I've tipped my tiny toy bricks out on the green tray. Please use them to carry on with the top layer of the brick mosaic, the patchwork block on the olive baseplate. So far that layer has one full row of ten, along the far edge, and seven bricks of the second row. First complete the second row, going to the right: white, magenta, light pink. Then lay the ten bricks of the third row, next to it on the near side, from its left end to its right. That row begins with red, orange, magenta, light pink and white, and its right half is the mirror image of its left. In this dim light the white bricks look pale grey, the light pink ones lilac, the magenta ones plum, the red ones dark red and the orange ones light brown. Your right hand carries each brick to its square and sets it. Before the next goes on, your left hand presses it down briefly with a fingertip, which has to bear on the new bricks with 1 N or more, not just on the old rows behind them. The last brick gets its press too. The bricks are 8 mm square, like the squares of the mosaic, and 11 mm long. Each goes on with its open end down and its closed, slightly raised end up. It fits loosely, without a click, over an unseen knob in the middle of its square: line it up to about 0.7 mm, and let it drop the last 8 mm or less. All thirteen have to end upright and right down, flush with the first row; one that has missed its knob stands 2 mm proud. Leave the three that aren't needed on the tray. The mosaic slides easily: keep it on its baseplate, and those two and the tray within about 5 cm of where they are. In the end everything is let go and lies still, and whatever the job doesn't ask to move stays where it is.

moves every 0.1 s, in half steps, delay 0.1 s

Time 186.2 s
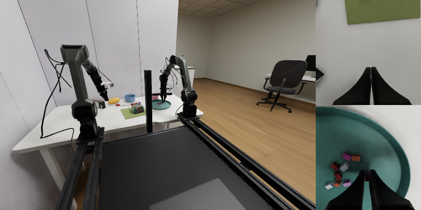C523 R516606512501600497598500518006 L406580458525596508540498408000

R497500503502456501500 L495494502
R497506503502486501500 L497496503
R497510501 L499498504
R497514501
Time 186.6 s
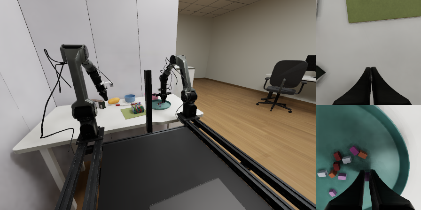C523 R516607512501600496590500543006 L405579458524597509540498408000

R497510501
R497508501
R497506503
R497504503
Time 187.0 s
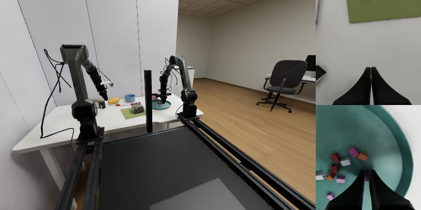C523 R517609512501600496590500544006 L405579458524597509540499408000

hold
hold
hold
hold
R499500502502500501514
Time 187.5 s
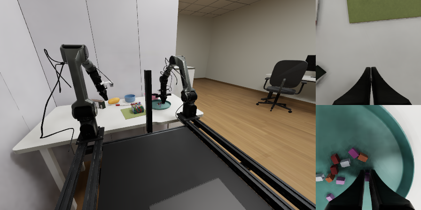C523 R516609512501600496590500544006 L405579458524597509540499408000

R499500502500500500508
hold
hold
hold
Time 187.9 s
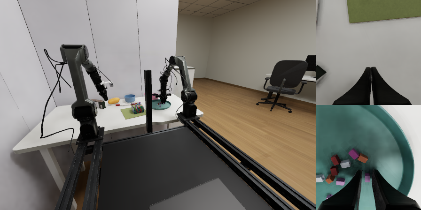C523 R516610512501600497590501544015 L405579458524597509540499408000

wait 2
R501496498514500507500
R501494496526500516500
R501492496537500522500
R500490500543502524500
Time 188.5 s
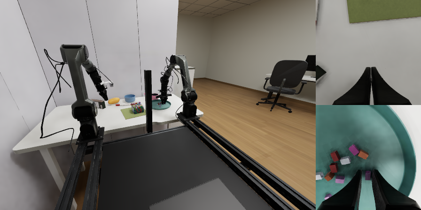C523 R517610510497600503590501544015 L405579458524597509540499408000

R499488502544504524500
R499488504544504524500
R501488504544504524500
R501486504544504524500
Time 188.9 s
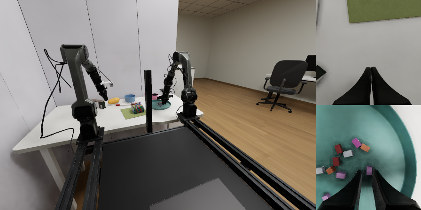C523 R517610509485596525589502545015 L405579458524597509540499408000

R501486504545504522500
R502488505546504520500
R502488507548504521500
R500488506548502519500
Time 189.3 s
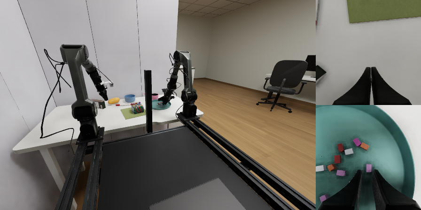C523 R518609508475585547590502544015 L405579458524597509540499408000

R500490506533500514500
R500490506519500507500
R498492506508502503500
R500496500
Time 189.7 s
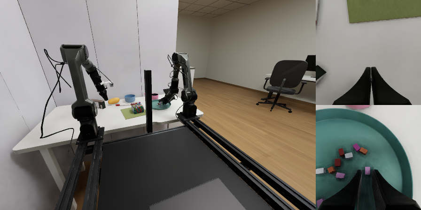C523 R518608509470574560590501545015 L405579458524597509540499408000

hold
hold
hold
hold
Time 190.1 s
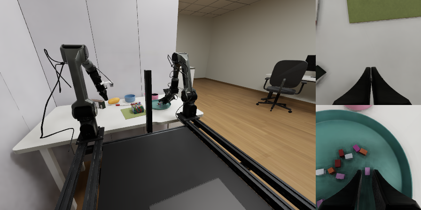C523 R518608509470574561590500544015 L405579458524597509540499408000

hold
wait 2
R500502500
R499504497
R499506497
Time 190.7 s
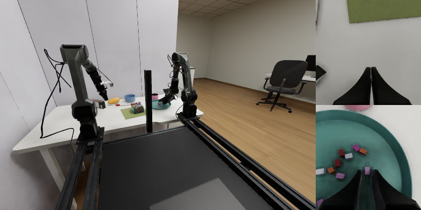C523 R518608509470573561590500544015 L405579458524597509540499408000

R501508498
R500510500
R500510500
R500506500
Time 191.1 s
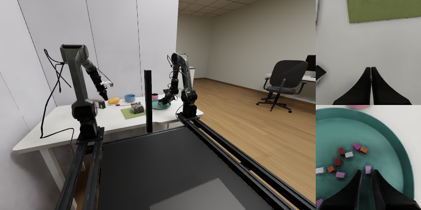C523 R518609509470573561590500544015 L405579458524597509540499408000

hold
hold
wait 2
R500504500
R500506500
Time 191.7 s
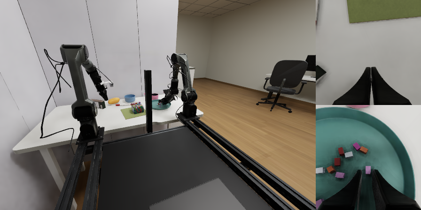C523 R517609509470573561590500544015 L405579458524597509540499408000

R501506498
R501504498
R501504498
R501504498
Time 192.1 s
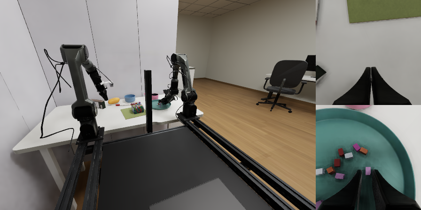C523 R517609509470572562590500544015 L405579458524597509540499408000

R501504496
R501504498
R501504498
R501504498
R503504499
R503504499
R503504499
R501504498
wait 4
R503502499500500500492
R501502498500500500492
R501502496
R503502497
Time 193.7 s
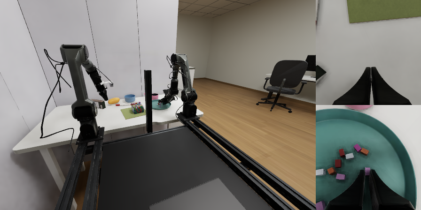C523 R517609509469572562590500544006 L405579458524597509540499408000

R503502497
R501502496
R501502498500500500507
hold
R503478497
R503452497
R484420484492494510500
R464390477489490519500
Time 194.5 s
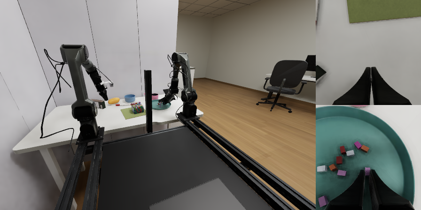C523 R517607508470575559590501544006 L405579458524597509540499408000

R446400468490484516500
R436418465494478506500
R430432463497474501500
R449448478501482503500
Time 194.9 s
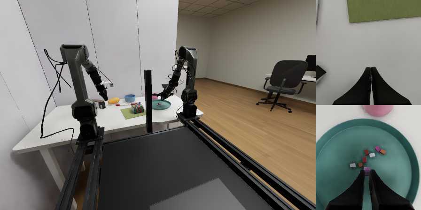C523 R510595501462579549586510551006 L405579458524597509540499408000

R447454477504480499500
R437456469506476496500
R426452463506472494500
R420454461509470493500
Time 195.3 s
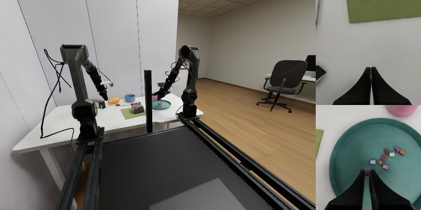C523 R504592496460582542580509559006 L405579458524597509540499408000

R419456459512470491500
R423460460512474491500
R422464462516476491500
R420470461519476490500
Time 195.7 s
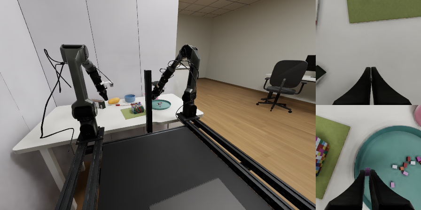C523 R491588487461585536569500573006 L405579458524597509540499408000

R421474459517478489500
R421478459521480488500
R420480457523480489500
R425482461524484492500
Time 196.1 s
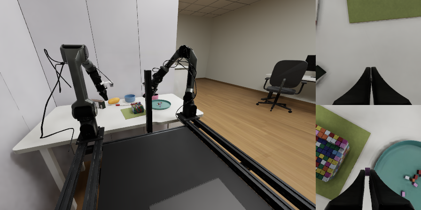C523 R481587481464585538559489580006 L405579458524597509540499408000

R427484466528486493500
R432486470529490495500
R437486474529492497500
R455482484519494500500
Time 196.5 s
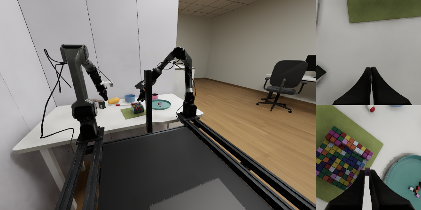C523 R469588473468582548549471582006 L405579458524597509540499408000

R461484490520496503500
R463486491522496504500
R461486490524496504500
R464484489521496505500
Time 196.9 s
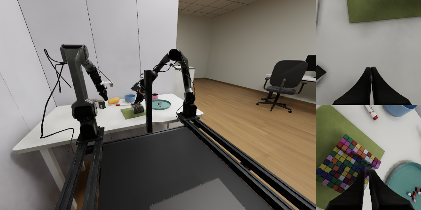C523 R464589471470576557547460579006 L405579458524597509540499408000

R470484494514498507500
R478482496525466477500
R484482498536432447500
R484480497546408423500
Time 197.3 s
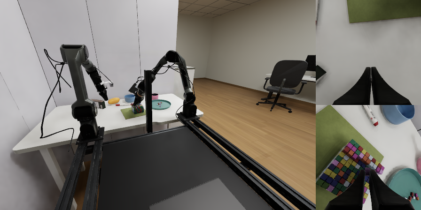C523 R462590471470572562543452576006 L405579458524597509540499408000

R486480497549398416500
R486482497550396414500
R487482495550396414500
R487482495548398413500
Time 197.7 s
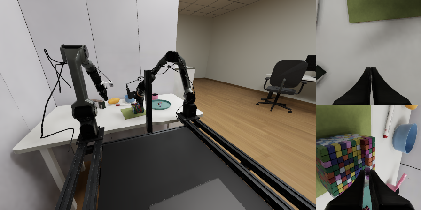C523 R462590470470571564463430561006 L405579458524597509540499408000

R489482496548398413500
R488482498548398413500
R489482496548398413500
R488482498548398413500
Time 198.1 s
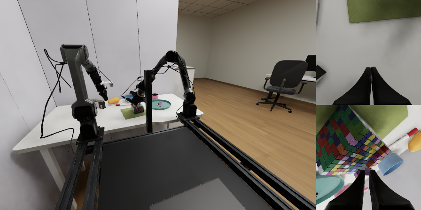C523 R462590471470570564411456506006 L405579458524597509540499408000

R488482498548400413500
R485486499533432444500
R483492500516464474500
R480496502504488495500
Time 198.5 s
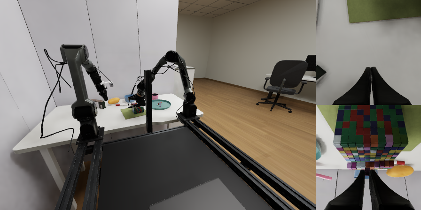C523 R462590471469570564410500456006 L405579458524597509540499408000

R477496505501494503500
R478492503501496504500
R483488500500496506500
R485486499500496506500
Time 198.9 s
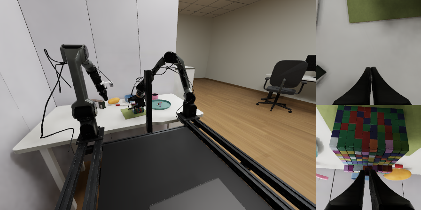C523 R461592471469570565411503454006 L405579458524597509540499408000

R485486499500496506500
R487486500498496506500
R488486498498496506500
R488488498498498506500
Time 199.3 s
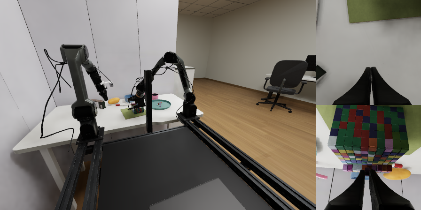C523 R461591472469570565411503454006 L405579458524597509540499408000

R491488497
R492488497
R496492499
R498496499
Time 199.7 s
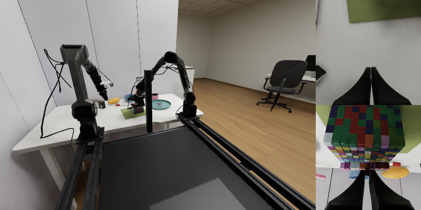C523 R460591471467569564412502453006 L405579458524597509540499408000

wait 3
R500504500
R500510500
R497516501
R497520503
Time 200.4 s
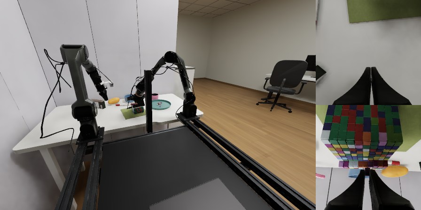C523 R459590471466569564412501453006 L405579458524597509540499408000

R497520503
R497518503
R497514503
R499512502
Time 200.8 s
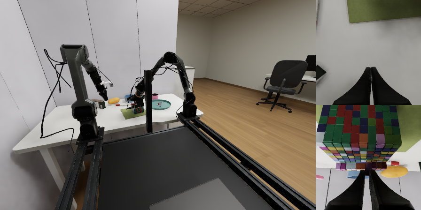C523 R458591472466569564412500453006 L405579458524597509540499408000

R502512501
R504512501
R504514501
R504514501
R504510501
